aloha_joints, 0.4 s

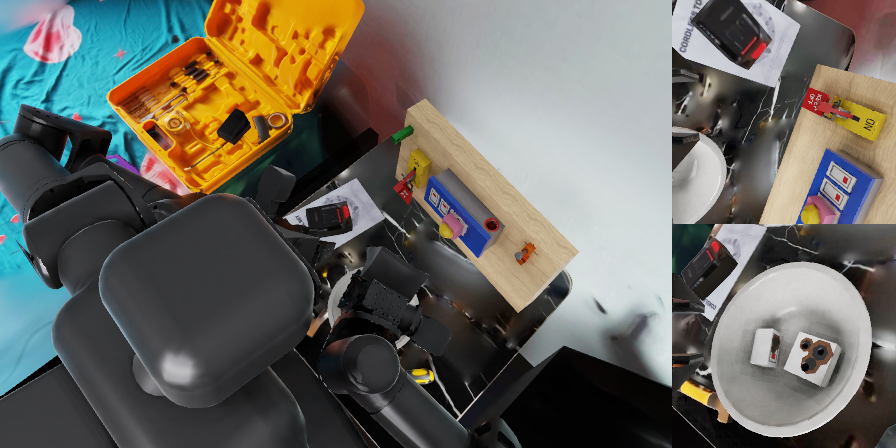R joints -37 -29 79 -142 -142 -75 -74, 285 33 131, 12 45 -88, -91 -29 -28, 30. L joints 12 69 -40 -153 85 -2 64, 301 144 140, 71 -19 -68, 7 -94 33, 39. Camera 33 -205 1086, 30 34 -89, 75 -66 0
[0.210, 1.206, -0.701, -2.669, 1.475, -0.027, 1.119, 0.37, -0.648, -0.508, 1.371, -2.471, -2.470, -1.317, -1.293, 0.28]

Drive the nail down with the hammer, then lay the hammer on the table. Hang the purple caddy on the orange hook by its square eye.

[0.385, 1.483, -0.679, -2.725, 1.527, -0.296, 1.014, 0.38, -0.623, -0.443, 1.393, -2.438, -2.469, -1.385, -1.297, 0.28]
